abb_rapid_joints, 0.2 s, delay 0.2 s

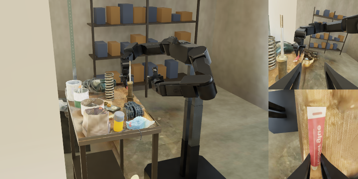R joints -67 57 83 -106 -71 35 72, 355 -219 54, -1 16 -99, 100 -8 -2, 18. L joints 64 -62 -87 114 72 -41 15, 289 91 220, -5 -99 10, -98 6 16, 43. Camera 975 1695 767, -31 -89 -34, -94 33 0
T_ROB_R: MoveAbsJ [-67.3,56.6,83.0,-105.9,-70.8,35.0,71.8], vmax, fine, tool0;
T_ROB_R: g_MoveTo 17.8;
T_ROB_L: MoveAbsJ [64.1,-61.8,-86.8,113.9,72.0,-41.0,14.6], vmax, fine, tool0;
T_ROB_L: g_MoveTo 42.7;

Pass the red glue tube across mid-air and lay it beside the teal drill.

T_ROB_R: MoveAbsJ [-69.8,53.4,90.6,-101.5,-65.0,33.6,73.2], vmax, fine, tool0;
T_ROB_R: g_MoveTo 4.4;
T_ROB_L: MoveAbsJ [64.0,-61.9,-86.8,113.8,71.9,-41.1,14.6], vmax, fine, tool0;
T_ROB_L: g_MoveTo 43.6;
